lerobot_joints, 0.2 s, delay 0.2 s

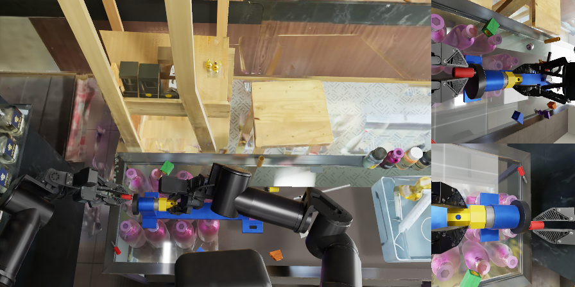R joints -53 -17 76 -100 -22 61 34, 359 134 91, -1 50 -86, 100 1 -1, 28. L joints -12 62 -25 -84 17 -9 -72, 374 291 110, 1 -70 -71, -100 -1 0, 17. Camera 52 12 1342, 39 -1 -92, 2 -100 2
{"right_j1.pos": -53.0, "right_j2.pos": -16.9, "right_j3.pos": 75.5, "right_j4.pos": -100.4, "right_j5.pos": -22.2, "right_j6.pos": 61.3, "right_j7.pos": 33.7, "right_grip.pos": 27, "left_j1.pos": -11.6, "left_j2.pos": 61.7, "left_j3.pos": -25.2, "left_j4.pos": -84.0, "left_j5.pos": 17.1, "left_j6.pos": -8.6, "left_j7.pos": -71.5, "left_grip.pos": 17}

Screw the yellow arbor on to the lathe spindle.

{"right_j1.pos": -53.0, "right_j2.pos": -16.9, "right_j3.pos": 75.5, "right_j4.pos": -100.4, "right_j5.pos": -22.2, "right_j6.pos": 61.3, "right_j7.pos": 33.6, "right_grip.pos": 0, "left_j1.pos": -10.0, "left_j2.pos": 63.0, "left_j3.pos": -24.7, "left_j4.pos": -85.6, "left_j5.pos": 18.1, "left_j6.pos": -8.6, "left_j7.pos": -70.7, "left_grip.pos": 0}
